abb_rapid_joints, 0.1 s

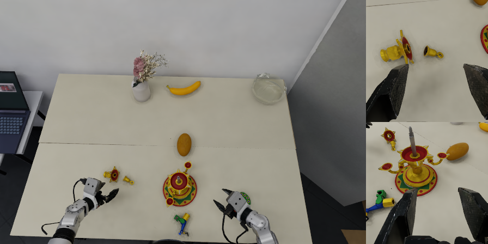R joints 6 -70 -18 -30 62 32 34, 261 -156 155, 59 69 -43, 76 -65 0, 45. L joints -45 103 -68 -1 -97 8 -29, 294 268 102, 66 -41 -62, -36 -91 21, 62. Camera 72 -42 1107, 46 3 -89, 3 -100 -2
T_ROB_R: MoveAbsJ [6.2,-69.7,-17.8,-29.8,62.3,32.2,34.2], vmax, fine, tool0;
T_ROB_R: g_MoveTo 44.9;
T_ROB_L: MoveAbsJ [-45.2,103.4,-68.2,-0.6,-96.9,7.5,-28.7], vmax, fine, tool0;
T_ROB_L: g_MoveTo 62.3;

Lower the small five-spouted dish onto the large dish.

T_ROB_R: g_MoveTo 45.2;
T_ROB_L: MoveAbsJ [-40.6,98.7,-71.2,10.2,-103.7,-1.0,-33.3], vmax, fine, tool0;
T_ROB_L: g_MoveTo 62.2;
